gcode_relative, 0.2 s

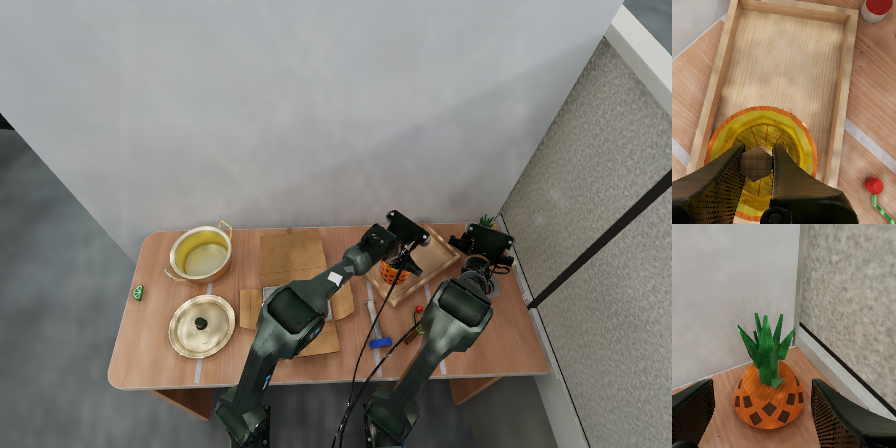R 444 -461 83, 81 -40 -43, -44 -90 0, 59. L 375 -213 109, 33 -32 -89, -70 -72 0, 17. Camera -122 -37 1001, 56 -2 -83, -3 -100 0

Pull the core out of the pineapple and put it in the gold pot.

T1 G91 G1 X0.0 Y0.0 Z0.0 A0.1 B-0.2 C-0.2 S60.0
T2 G91 G1 X0.0 Y0.0 Z0.0 A0.0 B0.0 C0.0 S3.8
